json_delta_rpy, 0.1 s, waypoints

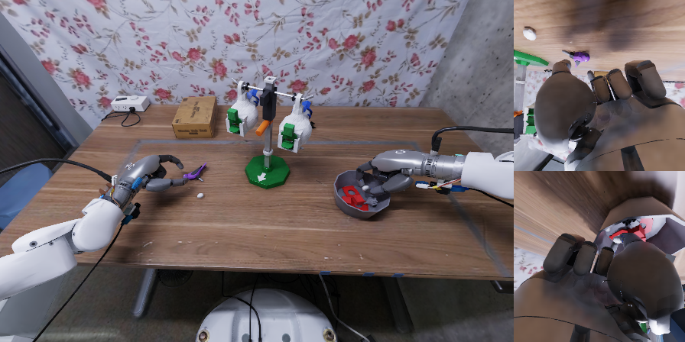R 513 -270 40, 0 31 -95, -95 -29 -9, 10, tips -36 -151 231, -36 -170 232, -13 -138 139, 5 -143 129, 24 -148 124. L 567 260 42, 39 -56 -73, 88 45 13, 41, tips -60 142 226, -58 193 226, -25 148 130, -6 152 122, 13 163 111. Camera 111 24 538, 69 1 -73, 0 -100 -1

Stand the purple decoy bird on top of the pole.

{"right": {"position": {"x": 0.2, "y": -0.2, "z": 0.7}, "rotation": {"roll": 0.0, "pitch": 0.1, "yaw": 0.1}, "grip": 0.01, "thumb": {"thumb_x": -0.1, "thumb_y": 0.1, "thumb_z": 0.1}, "index": {"index_x": -0.2, "index_y": -0.7, "index_z": 0.3}, "middle": {"middle_x": 0.0, "middle_y": -0.1, "middle_z": -0.1}}, "left": {"position": {"x": 8.1, "y": -6.2, "z": -15.7}, "rotation": {"roll": -0.2, "pitch": 0.3, "yaw": -0.1}, "grip": 0.46, "index": {"index_x": 0.4, "index_y": -0.9, "index_z": -0.1}}}
